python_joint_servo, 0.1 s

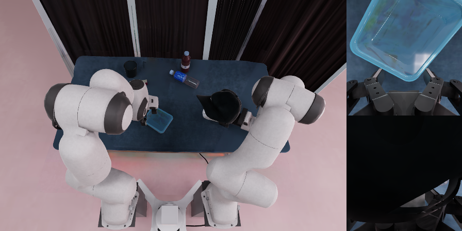R joints -27 37 -8 -133 84 91 132, 452 -274 59, 45 88 -12, 88 -42 21, 64. L joints -18 8 3 -153 -4 163 32, 412 150 47, 2 -2 -100, -100 -3 -2, 69. Camera -149 14 1092, 49 -2 -87, 0 -100 3
right.servo_j([-0.466, 0.648, -0.148, -2.326, 1.460, 1.587, 2.303])
right.gripper.move(0.064)
left.servo_j([-0.309, 0.145, 0.057, -2.666, -0.069, 2.838, 0.567])
left.gripper.move(0.069)

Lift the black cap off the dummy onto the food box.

right.servo_j([-0.466, 0.682, -0.144, -2.307, 1.478, 1.594, 2.260])
right.gripper.move(0.024)
left.servo_j([-0.331, 0.197, 0.060, -2.609, -0.041, 2.803, 0.538])
left.gripper.move(0.070)
